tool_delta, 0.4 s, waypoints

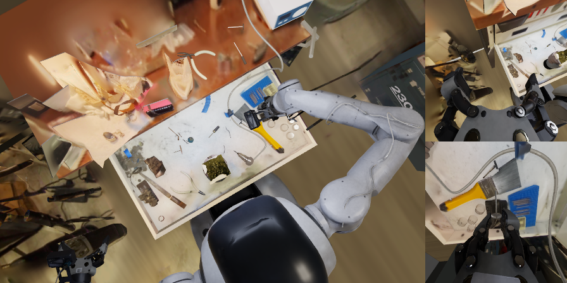R 213 1240 152, -21 98 -8, -39 -1 92, 20. L -386 985 -273, -10 59 80, 99 -2 15, 121. Camera 1329, 0 100 3, 100 0 0

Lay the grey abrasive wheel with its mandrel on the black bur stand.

R424496520500498501480
